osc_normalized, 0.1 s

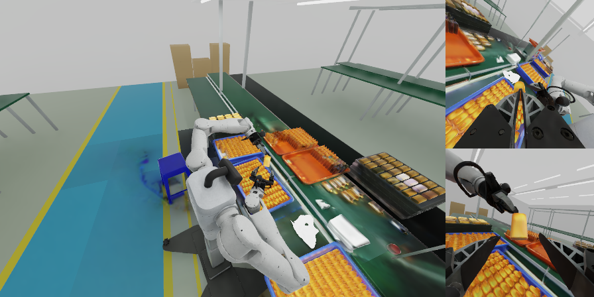R 404 104 282, 78 61 14, 58 -79 20, 82. L 458 173 334, 13 -91 -40, -71 -37 59, 5. Camera -131 -337 1024, 34 67 -67, 89 -45 0

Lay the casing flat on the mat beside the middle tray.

[0.004, -0.004, -0.007, -0.014, 0.006, -0.001, -1.00, 0.000, 0.000, 0.000, 0.000, 0.000, 0.000, 1.00]
